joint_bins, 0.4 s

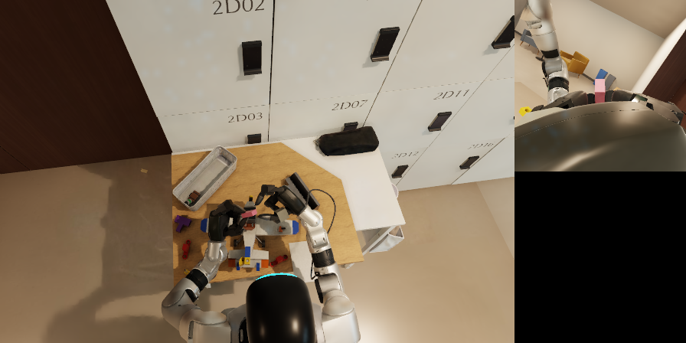R joints -27 -9 4 5 9 2 33, 303 14 261, -41 90 15, 82 29 50, 26, tips -29 67 130, -28 99 125, -56 43 54. L joints -25 38 -55 13 -44 -53 26, 298 52 248, 4 -90 44, 82 29 50, 10, tips 6 76 128, 2 91 129, 43 42 58. Camera -32 39 1115, 47 -3 -88, -7 -100 0

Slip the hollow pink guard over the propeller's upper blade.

129 133 133 120 124 134 122 87 128 128 128 128 128 128 128 128 128 128 128 128 128 128 128 128 0 128 128 128 128 128 128 128 128 128
